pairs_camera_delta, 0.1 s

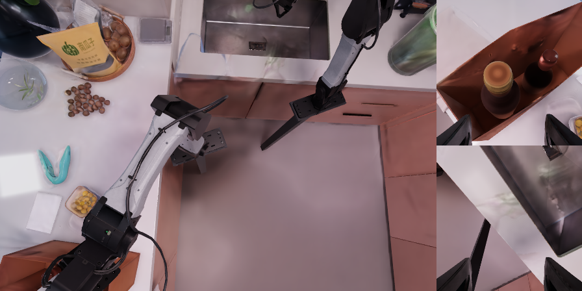R 233 -485 853, -3 19 98, 60 -78 17, 56. L -307 301 545, -56 63 54, -71 -70 8, 57. Camera 1036, 4 -19 -98

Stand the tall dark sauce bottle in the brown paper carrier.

R: position x=+0 y=+0 z=+0 rotation rx=+0.1 ry=+0.0 rz=+0.0 grip=+1 | L: position x=-4 y=+8 z=-19 rotation rx=-4.4 ry=-2.0 rz=-0.3
